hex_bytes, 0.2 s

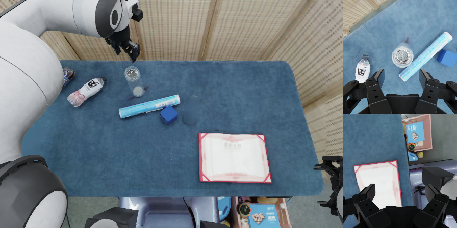R 433 566 -4, 0 100 -2, -15 -2 -99, 85. L -165 563 446, -2 100 1, 86 2 -52, 59. Camera 866, 1 94 35, 100 -1 0

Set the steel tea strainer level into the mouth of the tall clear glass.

8008008008008008000007FC7FF7F98038087FD4D8
